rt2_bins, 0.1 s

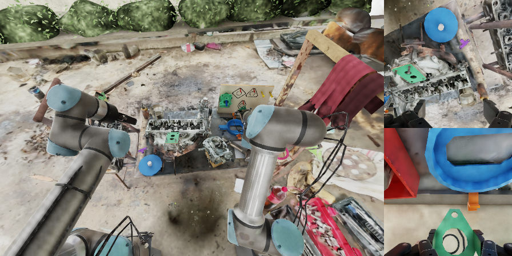R 744 -378 100, 81 -13 -57, 16 99 0, 56. L 480 285 376, 48 -23 -85, 42 91 0, 82. Camera -43 26 924, 63 -4 -77, -8 -100 -2

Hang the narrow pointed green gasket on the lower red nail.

0 129 128 128 128 128 128 210 128 128 128 128 128 128 17
